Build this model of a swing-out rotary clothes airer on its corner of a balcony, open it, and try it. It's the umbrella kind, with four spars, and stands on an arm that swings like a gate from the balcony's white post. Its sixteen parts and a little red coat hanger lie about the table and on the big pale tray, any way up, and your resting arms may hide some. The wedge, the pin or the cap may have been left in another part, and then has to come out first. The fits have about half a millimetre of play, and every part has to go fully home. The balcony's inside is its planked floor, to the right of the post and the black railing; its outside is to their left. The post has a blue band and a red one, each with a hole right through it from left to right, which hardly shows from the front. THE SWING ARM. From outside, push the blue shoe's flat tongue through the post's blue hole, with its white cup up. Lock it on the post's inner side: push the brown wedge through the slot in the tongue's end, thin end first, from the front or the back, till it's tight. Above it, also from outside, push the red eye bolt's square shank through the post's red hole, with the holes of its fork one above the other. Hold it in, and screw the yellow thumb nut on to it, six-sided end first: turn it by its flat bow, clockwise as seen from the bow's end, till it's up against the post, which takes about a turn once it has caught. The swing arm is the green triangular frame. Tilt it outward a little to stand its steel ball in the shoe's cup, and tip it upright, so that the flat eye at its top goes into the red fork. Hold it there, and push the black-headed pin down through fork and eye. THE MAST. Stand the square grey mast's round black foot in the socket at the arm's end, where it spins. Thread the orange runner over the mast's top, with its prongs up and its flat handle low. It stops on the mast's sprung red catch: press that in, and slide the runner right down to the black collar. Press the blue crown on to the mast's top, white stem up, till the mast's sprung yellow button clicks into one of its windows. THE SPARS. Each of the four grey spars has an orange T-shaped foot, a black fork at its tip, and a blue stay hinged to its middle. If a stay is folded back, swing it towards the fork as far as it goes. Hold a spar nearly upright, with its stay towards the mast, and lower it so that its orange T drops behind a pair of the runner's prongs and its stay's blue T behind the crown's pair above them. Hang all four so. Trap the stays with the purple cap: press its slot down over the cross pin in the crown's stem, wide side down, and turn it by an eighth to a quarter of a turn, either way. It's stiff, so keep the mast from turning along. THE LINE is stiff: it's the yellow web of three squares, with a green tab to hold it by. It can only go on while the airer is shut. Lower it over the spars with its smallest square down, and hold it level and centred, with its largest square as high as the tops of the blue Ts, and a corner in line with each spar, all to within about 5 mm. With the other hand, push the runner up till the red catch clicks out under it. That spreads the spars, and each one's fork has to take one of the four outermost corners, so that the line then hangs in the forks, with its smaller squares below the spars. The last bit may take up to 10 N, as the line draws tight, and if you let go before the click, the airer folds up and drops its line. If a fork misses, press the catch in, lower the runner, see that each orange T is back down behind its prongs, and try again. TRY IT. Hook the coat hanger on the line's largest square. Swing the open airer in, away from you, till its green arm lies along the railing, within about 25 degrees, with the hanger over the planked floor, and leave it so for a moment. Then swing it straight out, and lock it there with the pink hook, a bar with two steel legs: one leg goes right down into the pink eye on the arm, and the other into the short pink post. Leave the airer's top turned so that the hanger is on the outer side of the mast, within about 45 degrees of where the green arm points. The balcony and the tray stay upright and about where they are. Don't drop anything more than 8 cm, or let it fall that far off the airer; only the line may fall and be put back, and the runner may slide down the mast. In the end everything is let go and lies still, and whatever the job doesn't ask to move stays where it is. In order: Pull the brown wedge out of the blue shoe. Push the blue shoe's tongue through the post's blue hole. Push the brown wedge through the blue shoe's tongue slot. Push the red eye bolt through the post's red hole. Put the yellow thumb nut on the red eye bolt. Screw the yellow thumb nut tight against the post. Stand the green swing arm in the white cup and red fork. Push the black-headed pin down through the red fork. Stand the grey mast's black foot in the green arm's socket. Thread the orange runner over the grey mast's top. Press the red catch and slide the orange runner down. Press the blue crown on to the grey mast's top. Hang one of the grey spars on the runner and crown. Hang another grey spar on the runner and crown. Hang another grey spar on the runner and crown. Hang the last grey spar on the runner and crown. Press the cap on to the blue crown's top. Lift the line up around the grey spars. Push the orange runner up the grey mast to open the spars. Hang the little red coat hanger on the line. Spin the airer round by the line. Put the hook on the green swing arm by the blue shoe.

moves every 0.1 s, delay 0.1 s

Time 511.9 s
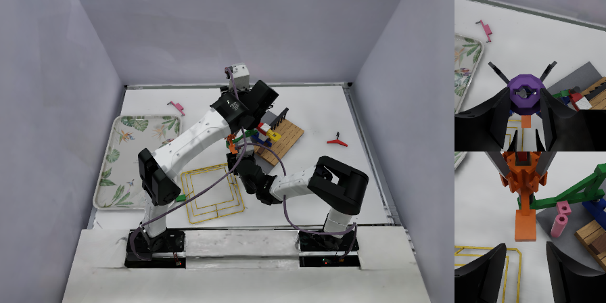C560 R509720376469525592594497533049 L504666395473542587595500530035

L496493497
L497495498
L498497499
hold
